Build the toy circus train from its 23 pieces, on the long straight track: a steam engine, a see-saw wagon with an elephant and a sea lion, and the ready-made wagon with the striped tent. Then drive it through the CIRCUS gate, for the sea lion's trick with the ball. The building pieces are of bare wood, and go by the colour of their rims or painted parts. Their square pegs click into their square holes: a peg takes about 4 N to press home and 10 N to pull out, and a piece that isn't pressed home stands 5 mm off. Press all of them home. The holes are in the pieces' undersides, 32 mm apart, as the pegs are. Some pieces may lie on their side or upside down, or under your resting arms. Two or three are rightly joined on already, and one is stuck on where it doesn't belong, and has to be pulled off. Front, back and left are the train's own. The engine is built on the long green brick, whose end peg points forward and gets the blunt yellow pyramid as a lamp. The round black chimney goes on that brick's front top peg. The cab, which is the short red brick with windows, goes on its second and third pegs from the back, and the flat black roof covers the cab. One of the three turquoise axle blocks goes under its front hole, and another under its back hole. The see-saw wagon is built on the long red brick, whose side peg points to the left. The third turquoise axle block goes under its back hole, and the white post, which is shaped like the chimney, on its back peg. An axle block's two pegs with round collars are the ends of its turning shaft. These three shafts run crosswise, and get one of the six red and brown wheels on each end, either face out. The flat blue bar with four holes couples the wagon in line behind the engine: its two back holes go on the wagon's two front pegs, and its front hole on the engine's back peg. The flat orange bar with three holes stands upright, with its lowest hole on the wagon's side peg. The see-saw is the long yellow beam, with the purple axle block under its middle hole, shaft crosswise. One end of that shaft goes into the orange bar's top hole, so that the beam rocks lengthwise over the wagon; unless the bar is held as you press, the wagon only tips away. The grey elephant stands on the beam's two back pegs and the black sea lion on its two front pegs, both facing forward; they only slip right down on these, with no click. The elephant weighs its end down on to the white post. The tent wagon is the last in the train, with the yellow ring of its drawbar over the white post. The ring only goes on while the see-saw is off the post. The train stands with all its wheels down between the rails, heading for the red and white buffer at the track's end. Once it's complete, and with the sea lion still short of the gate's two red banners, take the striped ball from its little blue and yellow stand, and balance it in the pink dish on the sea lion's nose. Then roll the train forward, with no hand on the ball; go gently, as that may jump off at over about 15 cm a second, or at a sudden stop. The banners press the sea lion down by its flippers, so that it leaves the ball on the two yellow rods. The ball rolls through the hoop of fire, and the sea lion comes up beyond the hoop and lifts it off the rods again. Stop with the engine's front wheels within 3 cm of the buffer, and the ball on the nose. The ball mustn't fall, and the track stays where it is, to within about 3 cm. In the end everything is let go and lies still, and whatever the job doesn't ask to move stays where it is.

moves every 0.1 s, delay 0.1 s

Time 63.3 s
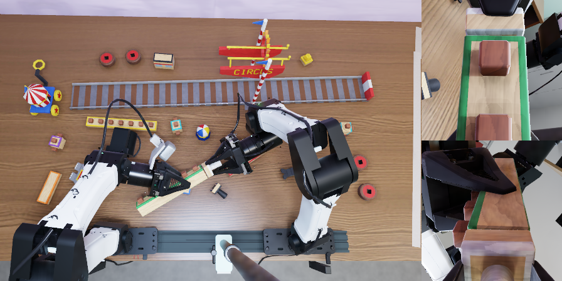C573 R499694285411509456541555427030 L487696277594531487520417449031

R509498508 L492498498
R512499509 L491499496
R512499508 L492500496
R513500508 L493500496
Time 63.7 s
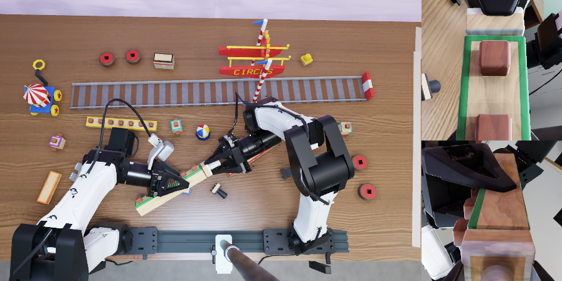C573 R498693286411508455542556428030 L486696277595530488519418447031

R514501508499502497490 L494500496
R514502509499502497490 L494501496497499500490
R514502509499502497490 L494501496497499500490
R514502509498502497490 L494501496497499501490
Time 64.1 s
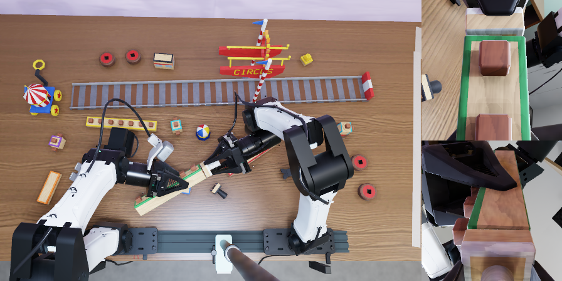C573 R498693285411508455541557429030 L486696277594530487519419445031

R514502509498502497490 L494501496496499501490
R514502509498502497490 L494501496496499501490
R514502509498502496490 L495500496496499501490
R514501509498502496490 L495500496496499500490
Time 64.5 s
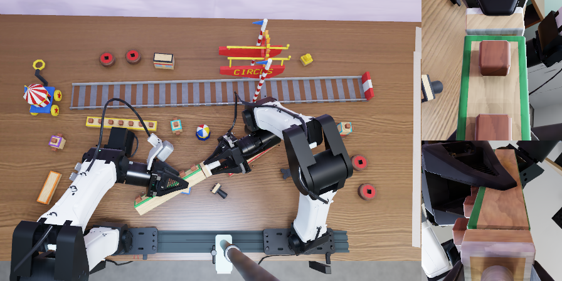C573 R498693285411507455541558429030 L486696277594530487519419444031

R514502509498502496490 L495500495496499500490
R514502509498502496490 L495500495496499500490
R514502509498502496490 L495500495496499501490
R514502509498502496490 L495500496496499501490
R514502509498502496490 L495500495496499500490
R514502509498502496490 L495500495496499500490
R514502509498502496490 L495500495496499501490
R514502509498502496490 L495500495496499501490
R515502508499500495490 L494499497495501502490
R515502508499497494490 L493498498494504503490
R515502508500494492490 L492498499494506504490
R515504505501492491490 L492499497493508506490
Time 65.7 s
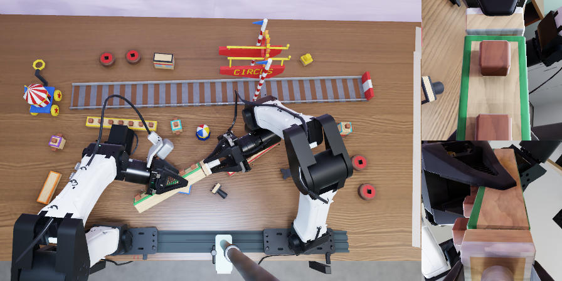C573 R497692287411507455540558429030 L485695279594531486518419444031

R516505500500491491490 L493500491492506505490
R516506497499492491490 L494501487492504505490
R516506496498493492490 L495501486491503504490
R516507496498494492490 L495501486491502504490
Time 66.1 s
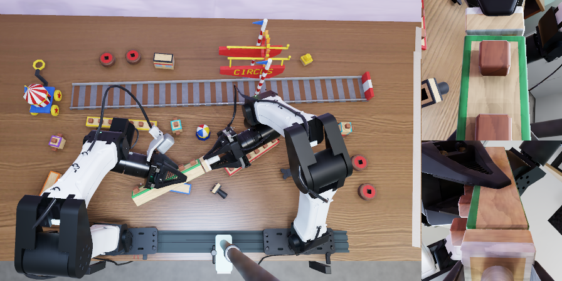C573 R497691289412510454542559431030 L485695281593532482517420442031

R516506497498494493490 L495501487492502504490
R508502496497495495490 L498500491494502501490
R500497496496497498490 L500500491496503501490
R498493498496499500490 L501501494497502501490
